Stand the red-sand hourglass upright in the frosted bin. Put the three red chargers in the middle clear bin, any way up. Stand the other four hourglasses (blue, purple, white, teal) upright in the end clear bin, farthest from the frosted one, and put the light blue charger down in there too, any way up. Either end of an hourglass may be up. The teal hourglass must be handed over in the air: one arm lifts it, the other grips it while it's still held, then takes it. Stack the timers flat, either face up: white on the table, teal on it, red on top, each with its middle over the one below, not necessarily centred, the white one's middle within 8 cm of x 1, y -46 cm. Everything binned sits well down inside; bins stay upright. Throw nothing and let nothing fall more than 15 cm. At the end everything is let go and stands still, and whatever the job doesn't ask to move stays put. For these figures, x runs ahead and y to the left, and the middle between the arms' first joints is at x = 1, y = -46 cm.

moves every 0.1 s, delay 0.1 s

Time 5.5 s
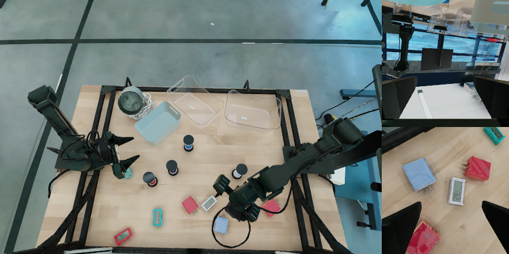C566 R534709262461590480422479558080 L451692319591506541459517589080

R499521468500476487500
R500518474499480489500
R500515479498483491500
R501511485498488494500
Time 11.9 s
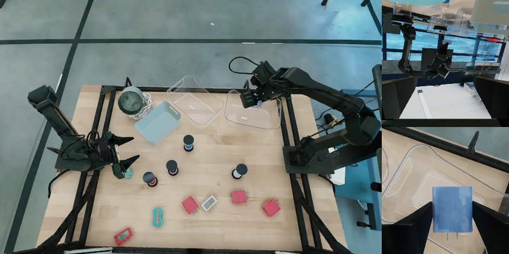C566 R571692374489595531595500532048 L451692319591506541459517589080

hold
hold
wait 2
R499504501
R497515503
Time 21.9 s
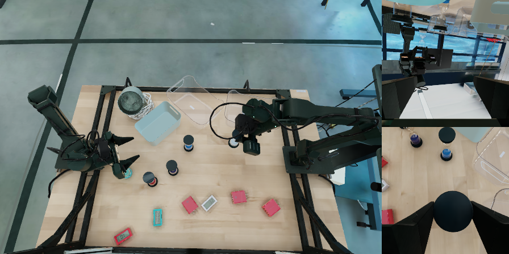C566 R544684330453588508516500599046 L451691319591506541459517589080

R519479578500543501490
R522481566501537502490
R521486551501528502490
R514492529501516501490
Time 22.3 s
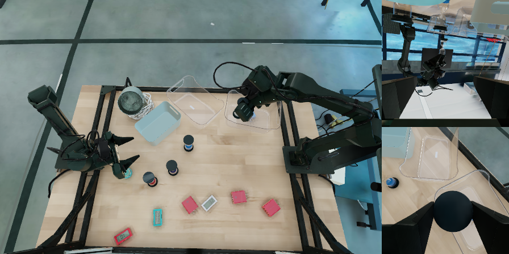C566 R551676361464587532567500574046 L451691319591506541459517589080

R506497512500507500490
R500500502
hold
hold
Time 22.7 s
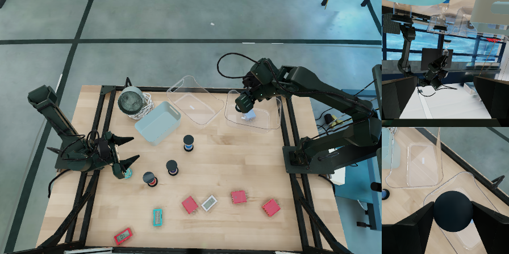C566 R553675366467587536574500568046 L451691319591506541459517589080

hold
R499504501
R497516503
R494531503
R494544503
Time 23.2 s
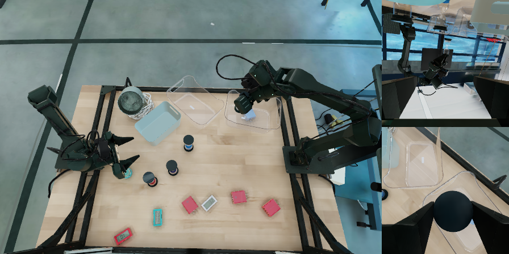C566 R552679366467587536574500568046 L451691319591506541459517589080

R496551502
R500552500
R503548498
R505538497
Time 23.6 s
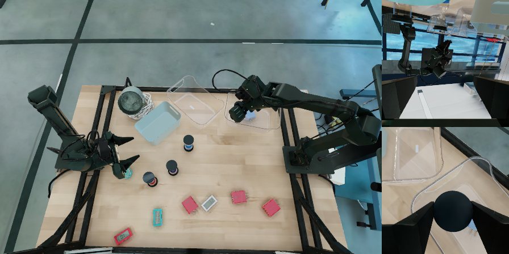C566 R552699367467587536574500568046 L451691319591506541459517589080

R504523498
R501509499
hold
hold
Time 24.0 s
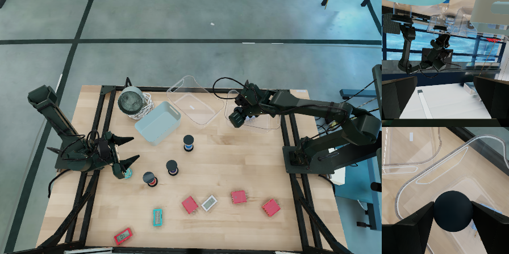C566 R553707366467587536574500568046 L451691319591506541459517589080

hold
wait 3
R500499501500500500528
R500499500500500500528
R499499500500499500525
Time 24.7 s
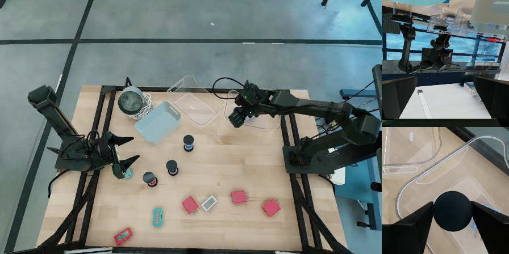C566 R553707366467587536574500567057 L451691319591506541459517589080

R500501500500500500506
hold
hold
hold
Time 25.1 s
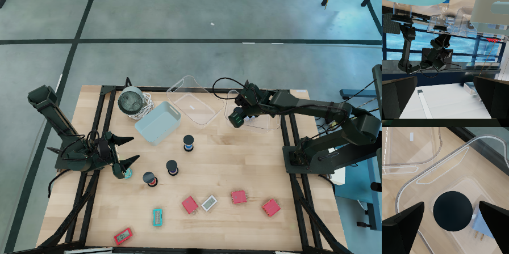C566 R553707366467587536574500568073 L451691319591506541459517589080

R500493500
R500487501
R501485500
R501485500
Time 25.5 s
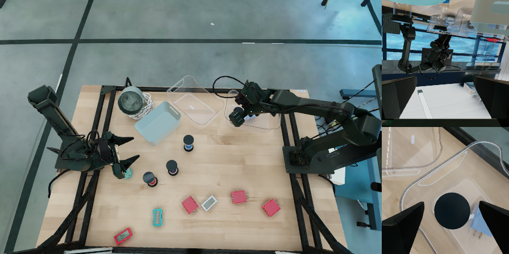C566 R553704366467587536574500568073 L451691319591506541459517589080

R500487500
R499493500
hold
hold
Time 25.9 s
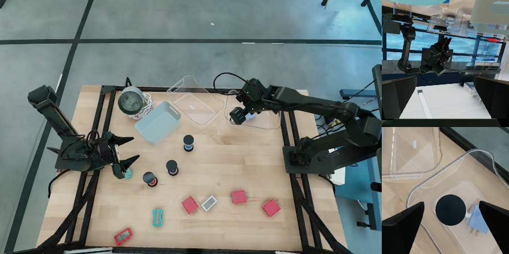C566 R553700366467587536574500567073 L451691319591506541459517589080

hold
R492498498500498500500
R471496491500493500500
R445494481500488500500
R423495467500483500500
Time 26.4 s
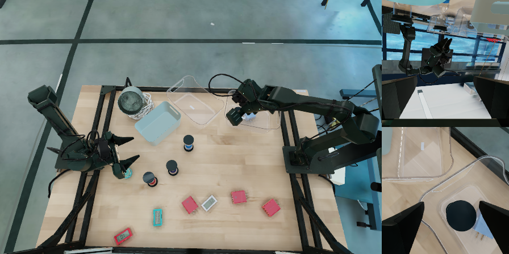C566 R545699364465587534569500572073 L451691319591506541459517589080

R413498452500480500500
R414504439500480500500
R424508433500482500500
R442510438500485500500
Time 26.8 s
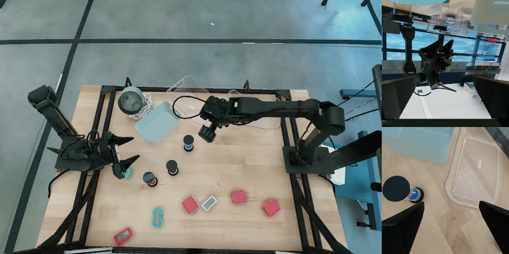C566 R512699343457587523548500588073 L451691319591506541459517589080

R465508459500490500500
R486504483500496500500
R498502497
hold
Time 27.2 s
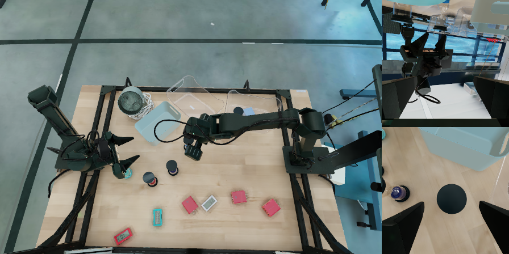C566 R499702329455587518537500593073 L451691319591506541459517589080

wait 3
R496507502
R488520505
R487524506
R493514503
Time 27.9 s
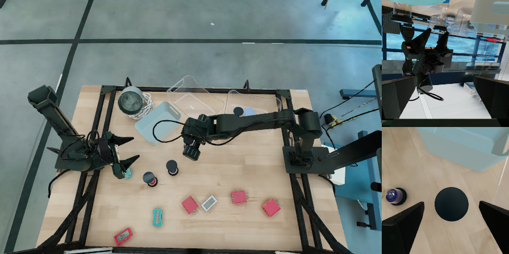C566 R497707330455587519538500593073 L451691319591506541459517589080

R498503501
hold
hold
hold
R500500499500500501460
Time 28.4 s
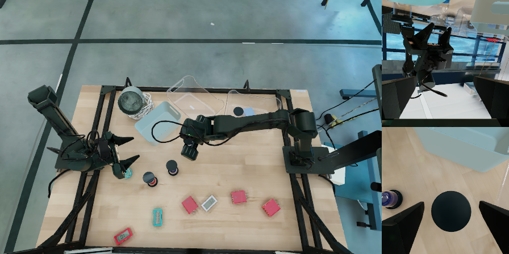C566 R496709331455587519538499593073 L451691319591506541459517589080

R500500499500500500460
R500500500500500500460
R499499501500500500460
R500501500500500500460
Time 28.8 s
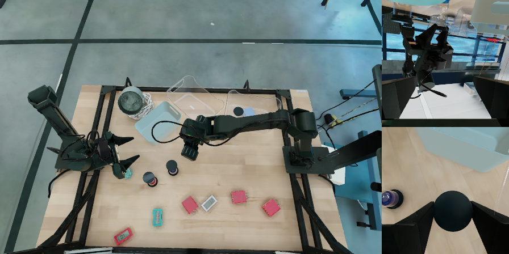C566 R496709331455587518537500593046 L451691319591506541459517589080

R500500500500500500460
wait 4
R499495500
R497484500
R495470501
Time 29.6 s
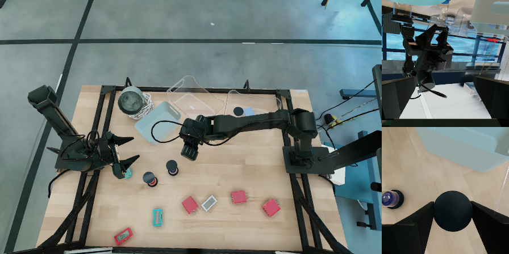C566 R496708331455588518537500593046 L451691319591506541459517589080

R495457501
R498451500
R503450499
R506454499
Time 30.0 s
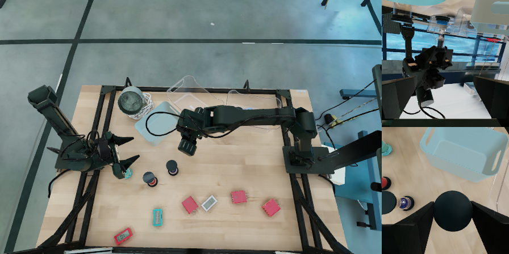C566 R494691331455587518537500593046 L451691319591506541459517589080

R507464499
R505477499
R502492499
hold
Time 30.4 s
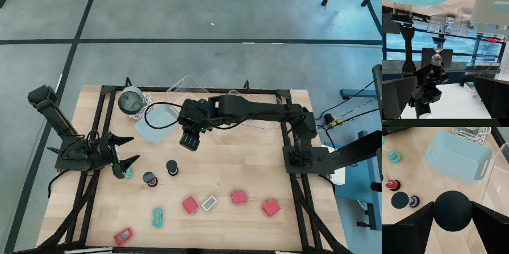C566 R496678331455587518537500593046 L451691319591506541459517589080

hold
hold
hold
R506500510500505500490
R524498537499516500490
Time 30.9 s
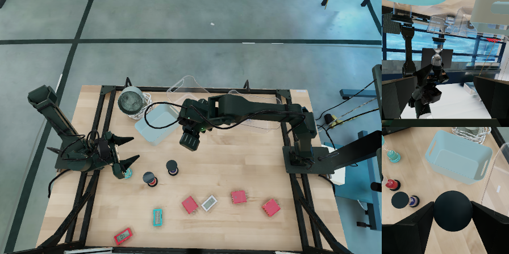C566 R496678331455588518538500593046 L451691319591506541459517589080

R548496567499529500490
R573497587499541499490
R592498588499547499490
R603501577499548500490
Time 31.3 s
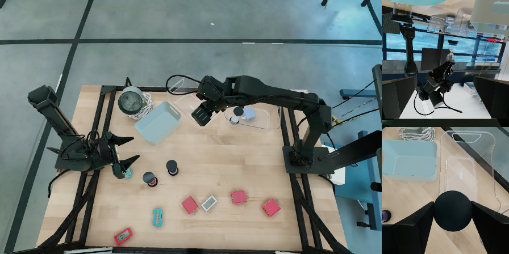C566 R518677359468588535573500568046 L451691319591506541459517589080

R600504558500544500490
R584505537501535500490
R554503519501522500490
R522501506501509501490
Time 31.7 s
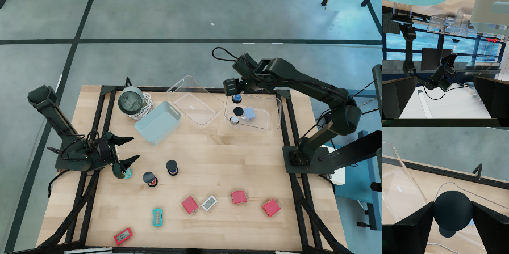C566 R554677381491588547598500518046 L451691319591506541459517589080

R503500501
hold
hold
hold
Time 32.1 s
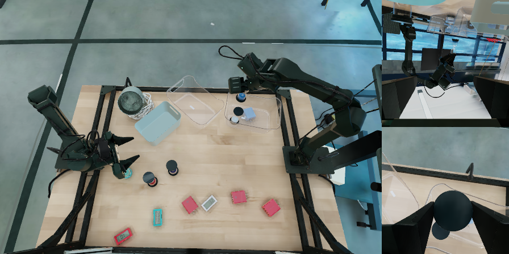C566 R557677382493587548599500514046 L451691319591506541459517589080

hold
R499507501
R497523503
R494542504
R496557503
R500560500
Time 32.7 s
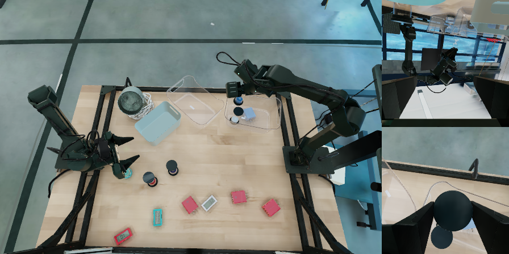C566 R556689383493587548599501514046 L451691319591506541459517589080

R504551498
R504533497
R501514498
R500503500
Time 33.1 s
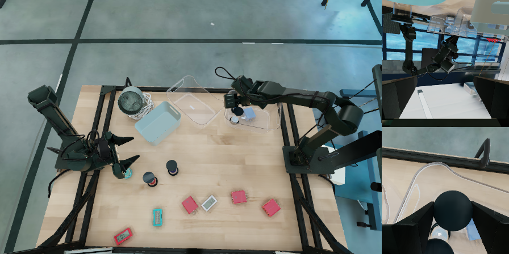C566 R557706382493587548599500514046 L451691319591506541459517589080

hold
hold
hold
R500499500500500500528
R500500500500500500528
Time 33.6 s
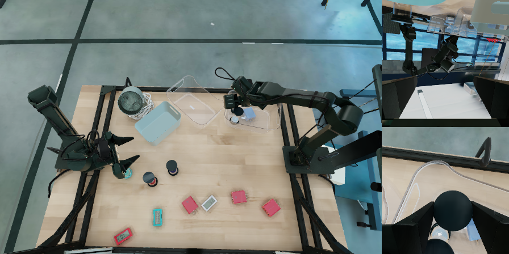C566 R557707382493587548599500514047 L451691319591506541459517589080

R500500500500500500524
R500500500500500500506
hold
hold
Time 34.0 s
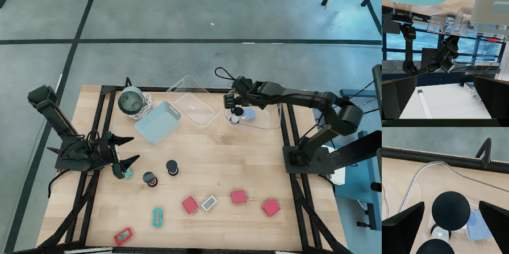C566 R557706382493587548599501514072 L451691319591506541459517589080

hold
R501494500
R501488500
R500484500
R500484500
R500487500
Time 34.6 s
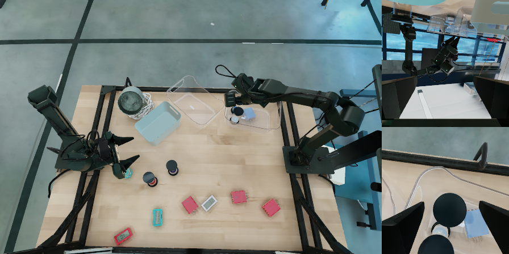C566 R557702382493587548599500514072 L451691319591506541459517589080

R500493500
R500498500
hold
hold
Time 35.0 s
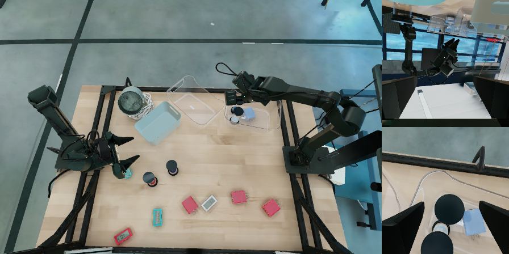C566 R557700382493587548599500514072 L451691319591506541459517589080

R493500497500496500500
R472500490499487500500
R444498478500475501500
R420498461500464502500
R406498442501455503500
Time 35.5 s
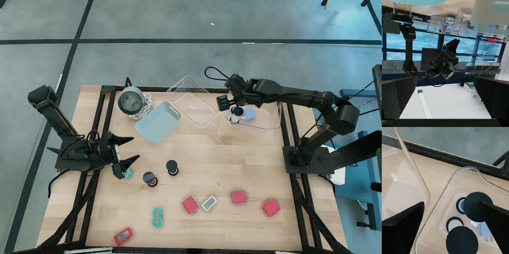C566 R542699375481587545593501537072 L451691319591506541459517589080

R401498423502449504500
R405499405503446504500
R416499394504447505500
R432499392504452506500
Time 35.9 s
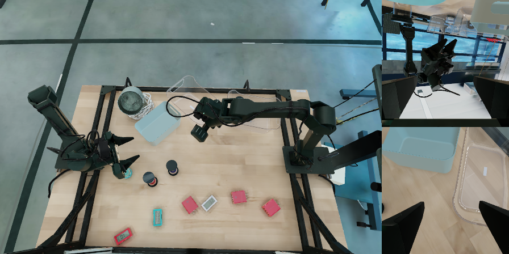C566 R504700342452585522546503589072 L451691319591506541459517589080

R450500399504458507500
R467500418503468506500
R483500449502481504500
R494500480501493502500
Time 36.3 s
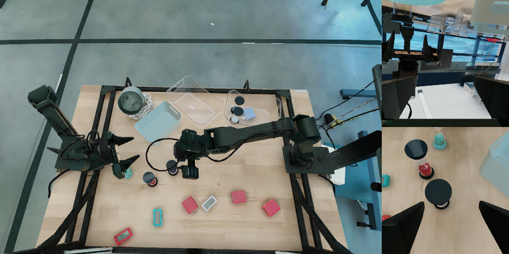C566 R487700304440580496494500600072 L451691319591506541459517589080

R499500497
hold
hold
hold
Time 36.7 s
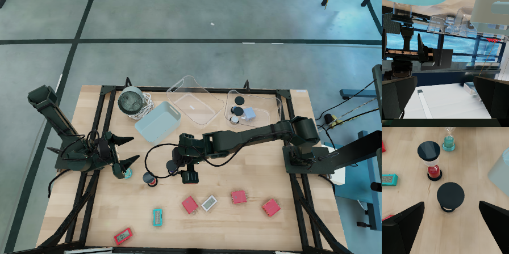C566 R486700302440580495491500600072 L451691319591506541459517589080

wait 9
R492508499
R479524499
R476529498
R487518499
R497505500
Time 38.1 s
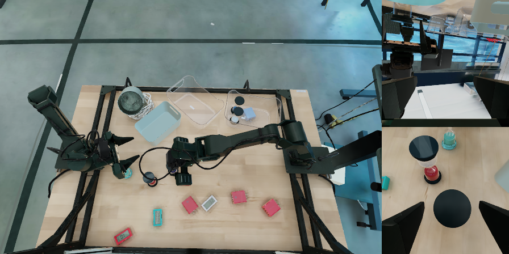C566 R480709301440580495491500600072 L451691319591506541459517589080

hold
hold
hold
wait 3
R500500500500500500460
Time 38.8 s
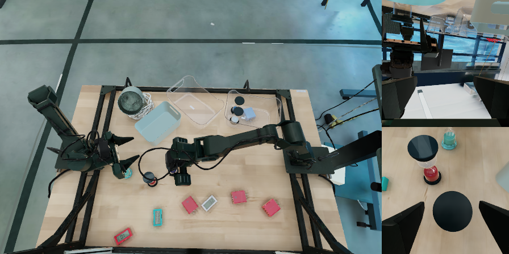C566 R479709301440580495491500600072 L451691319591506541459517589080

R500500499500500500460
R500500500500500500460
R500500500500499500460
R500500500500500500460
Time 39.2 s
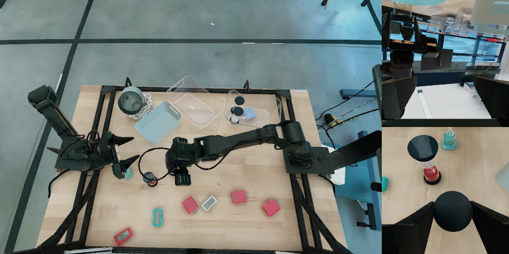C566 R479709301440580495491500600046 L451691319591506541459517589080

R500500499500500500460
R500500500
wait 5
R500494500
R498477500
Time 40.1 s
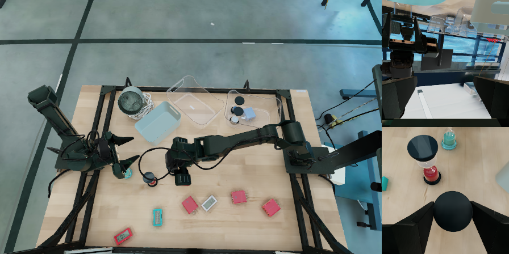C566 R479709301440580495491500600046 L451691319591506541459517589080

R498460500
R499448500
R502451501
R504468500
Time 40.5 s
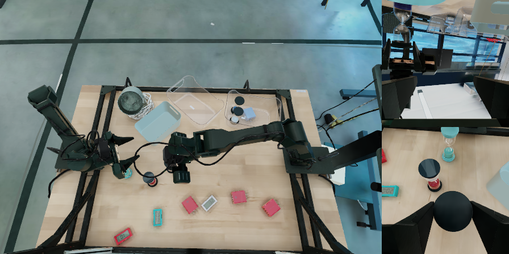C566 R479693301440580495491500600046 L451691319591506541459517589080

R502486500
R500497500
hold
hold
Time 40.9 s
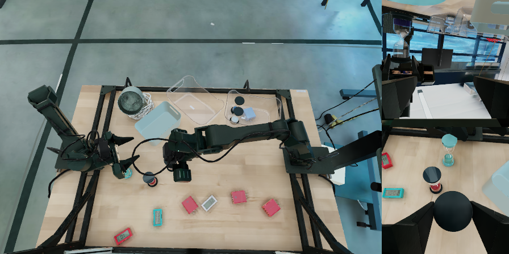C566 R479688301440580495491500600046 L451691319591506541459517589080

hold
R501497507500501500490
R508494523500505500490
R517488545500510500490
R530483566500515500490
R543480580500519500490
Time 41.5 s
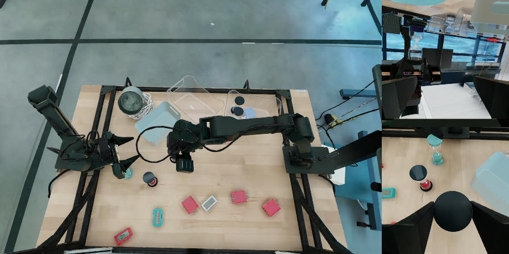C566 R484684313440580500500500600046 L451691319591506541459517589080

R558481588499523500490
R572483589499526500490
R586487584500528500490
R596492574500529499490
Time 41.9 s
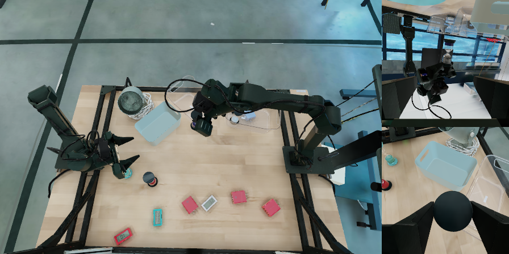C566 R508676348443580519532501595046 L451691319591506541459517589080

R603499561500529499490
R604504546500529500490
R600511531500528500490
R593515519500527500490
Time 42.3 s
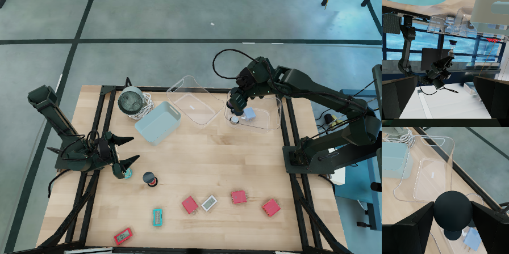C566 R549675372455580541567500574046 L451691319591506541459517589080

R583518508500524500490
R569519501500521500490
R554518497500517500490
R539514496500513500490
